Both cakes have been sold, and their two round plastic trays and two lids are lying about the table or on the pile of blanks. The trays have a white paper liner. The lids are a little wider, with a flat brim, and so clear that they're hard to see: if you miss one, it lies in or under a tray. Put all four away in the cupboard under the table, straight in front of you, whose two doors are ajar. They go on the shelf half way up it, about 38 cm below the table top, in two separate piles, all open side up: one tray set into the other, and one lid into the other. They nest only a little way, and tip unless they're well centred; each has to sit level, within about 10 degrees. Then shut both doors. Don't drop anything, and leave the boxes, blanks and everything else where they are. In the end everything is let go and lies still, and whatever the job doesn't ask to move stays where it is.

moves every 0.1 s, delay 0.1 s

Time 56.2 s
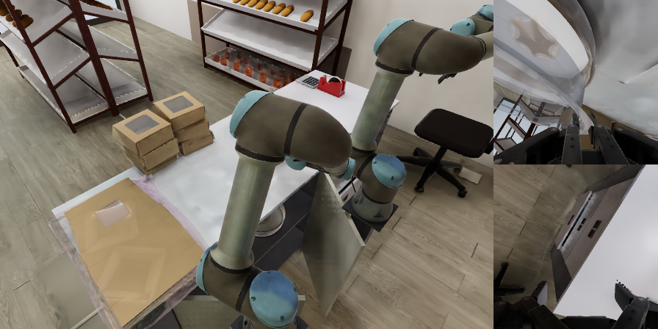C543 R707651548482595527406476523088 L512694490434554551460532414015

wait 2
L502500498
L505501494499499499490
L511502486498498497490
L515504477497497496490
L519504468498495496490
L519506459497493496490
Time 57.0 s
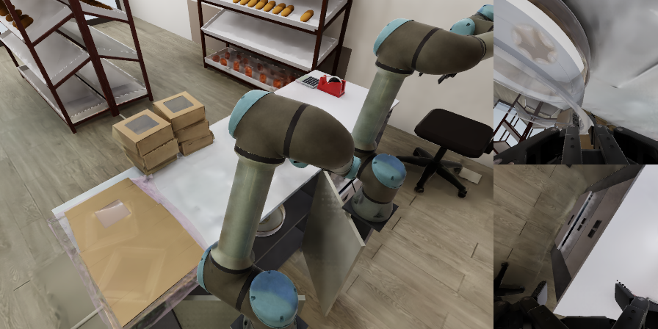C543 R707651548482595527406476523088 L517693485434558549463532413015

L518504452497492497490
L515503446496491497490
L512500441497490499490
L507498437498489500490
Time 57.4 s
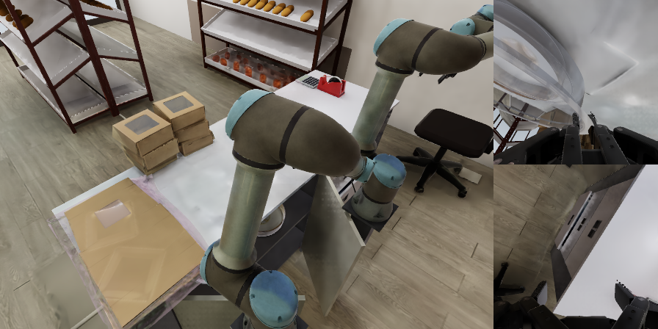C543 R707651548482595527406476523088 L523694468432562540474530408015

L502495436499488502490
L497493437500488503490
L493490440500489504490
L490489445501490505490
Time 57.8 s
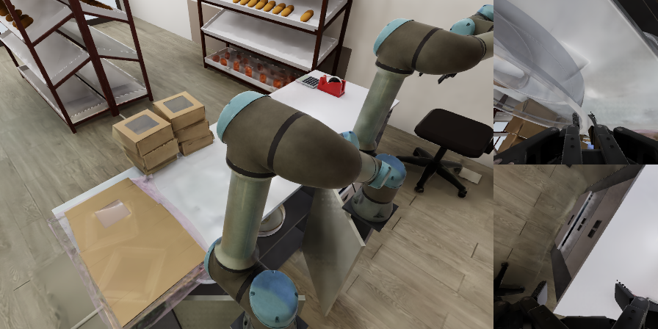C543 R707651548482595527406476523088 L524691446426561529487529405015

L489488452501491505490
L489489460502493505490
L490492469501495504490
L493496480501497503490
